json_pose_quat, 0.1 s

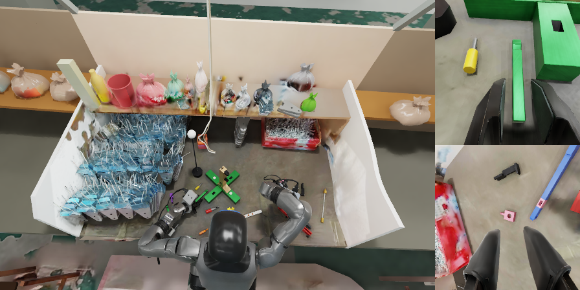R 296 -249 157, 38 -57 -73, -74 29 -61, 22. L 278 148 10, 67 -55 -50, -63 -78 2, 24. Camera -134 31 1120, 56 4 -83, 7 -100 1
{"right": {"position": [0.296, -0.249, 0.157], "rotation": [0.021, -0.469, 0.803, -0.368], "gripper": 0.022}, "left": {"position": [0.278, 0.148, 0.010], "rotation": [0.173, 0.818, -0.285, 0.468], "gripper": 0.024}}

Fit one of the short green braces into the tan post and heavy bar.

{"right": {"position": [0.295, -0.249, 0.157], "rotation": [0.022, -0.469, 0.803, -0.368], "gripper": 0.021}, "left": {"position": [0.281, 0.147, 0.009], "rotation": [0.168, 0.819, -0.288, 0.467], "gripper": 0.000}}
